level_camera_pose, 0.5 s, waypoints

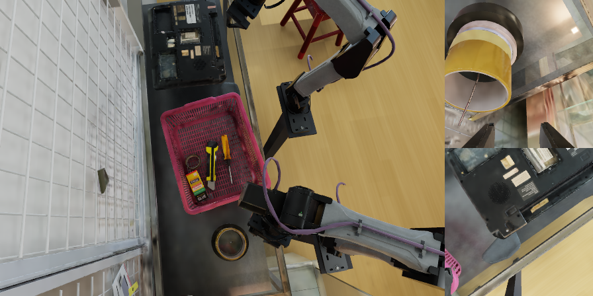R 43 618 570, -43 88 21, 46 1 89, 89. L 99 724 -32, -20 92 -34, 86 1 -50, 26. Camera 928, 0 96 27, 100 0 0
R511655392457588521546501589089 L525681242480592466586501450026

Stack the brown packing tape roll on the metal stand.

R511655392457588521545501589090 L528680243481593468586500449027
